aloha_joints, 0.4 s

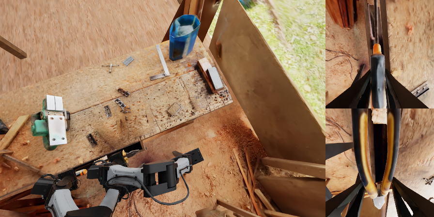R joints 72 115 83 -53 13 -20, 157 158 50, 24 0 -97, 97 2 24, 57. L joints 55 80 40 -27 -1 -32, 168 445 55, 22 33 -92, 98 -7 20, 28. Camera 141 -98 871, 25 -10 -96, -37 -93 0
[0.966, 1.404, 0.703, -0.464, -0.010, -0.567, 0.29, 1.257, 2.007, 1.441, -0.928, 0.231, -0.346, 0.58]

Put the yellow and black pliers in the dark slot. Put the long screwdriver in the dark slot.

[0.924, 1.570, 0.621, -0.223, -0.028, -0.610, 0.00, 1.238, 2.102, 1.327, -0.717, 0.226, -0.365, 0.16]
